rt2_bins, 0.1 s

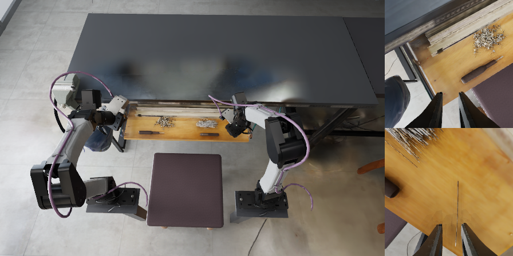R 310 -206 25, 10 12 -99, 67 -74 -2, 18. L 304 281 151, 49 -30 -82, -51 -86 1, 16. Camera -160 -33 977, 46 2 -89, 3 -100 -1

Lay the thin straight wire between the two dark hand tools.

0 128 128 126 128 128 128 205 128 128 128 128 128 128 209
